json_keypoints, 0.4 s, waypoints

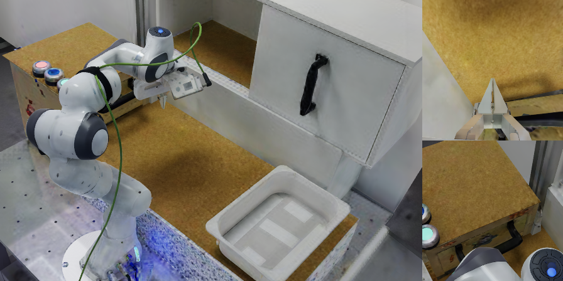R 364 163 205, 14 11 -98, -94 34 -10, 0. Camera -614 -856 1267, 59 47 -66, 66 -75 6
{"arm": {"points": [346.8, 149.6, 322.9, 373.2, 159.6, 205.8, 354.5, 166.3, 203.9]}}

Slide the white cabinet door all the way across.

{"arm": {"points": [354.9, -5.9, 384.2, 408.5, 5.5, 277.0, 395.3, 20.2, 273.8]}}
